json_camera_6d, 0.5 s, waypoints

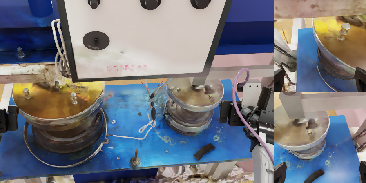R 305 44 870, -5 -25 97, 100 1 5, 90. L -398 56 820, -3 -25 97, 100 1 4, 90. Camera 970, 5 -66 -75
{"right": {"position": [0.305, 0.044, 0.870], "rotation": [0.019, -0.967, -0.254, 0.999, 0.005, 0.054], "gripper": 0.090}, "left": {"position": [-0.398, 0.056, 0.820], "rotation": [0.019, -0.969, -0.248, 0.999, 0.010, 0.036], "gripper": 0.090}}

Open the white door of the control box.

{"right": {"position": [0.262, 0.048, 0.846], "rotation": [-0.031, -0.910, -0.414, 0.997, -0.058, 0.054], "gripper": 0.042}, "left": {"position": [-0.367, 0.081, 0.826], "rotation": [0.062, -0.975, -0.212, 0.998, 0.062, 0.006], "gripper": 0.026}}
